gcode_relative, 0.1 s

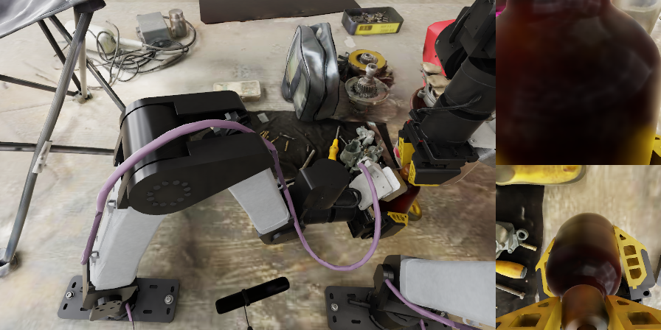R 177 -255 175, -2 1 -100, -100 -2 2, 27. L 171 -258 81, 20 -97 -16, -98 -20 1, 62. Camera -94 -4 533, 60 3 -80, 4 -100 -1

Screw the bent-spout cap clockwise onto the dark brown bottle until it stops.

T1 G91 G1 X0.0 Y0.0 Z0.0 A0.1 B0.0 C-1.4 S0.0
T2 G91 G1 X0.4 Y0.3 Z-0.1 A0.0 B0.2 C0.1 S20.9
